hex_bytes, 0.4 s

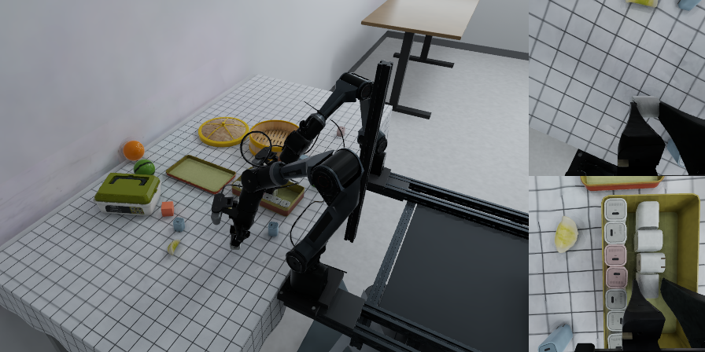R 32 838 1020, -29 94 18, 53 1 85, 35. L -76 811 763, -29 96 -1, 5 2 100, 34. Camera 875, 0 61 79, 100 -1 0

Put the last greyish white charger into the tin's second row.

93E88C6517E27F586FA7C7F1B3B75B7807F7999C71
